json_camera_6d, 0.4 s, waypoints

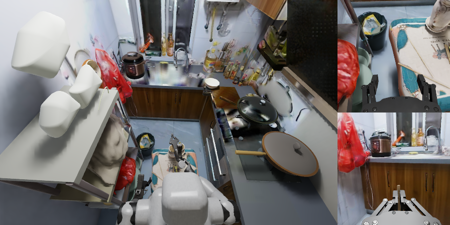R 33 214 1168, -27 -86 44, 96 -19 22, 4. L -195 550 1065, 8 -21 97, 99 8 -6, 72. Camera 1351, 3 -66 -75
{"right": {"position": [0.033, 0.214, 1.168], "rotation": [0.100, -0.482, -0.871, 0.958, -0.191, 0.216], "gripper": 0.004}, "left": {"position": [-0.195, 0.550, 1.065], "rotation": [0.066, -0.974, -0.218, 0.995, 0.082, -0.064], "gripper": 0.072}}

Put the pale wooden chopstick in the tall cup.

{"right": {"position": [0.028, 0.276, 1.228], "rotation": [0.093, -0.493, -0.865, 0.957, -0.197, 0.214], "gripper": 0.000}, "left": {"position": [-0.195, 0.550, 1.065], "rotation": [0.066, -0.974, -0.218, 0.995, 0.082, -0.064], "gripper": 0.072}}
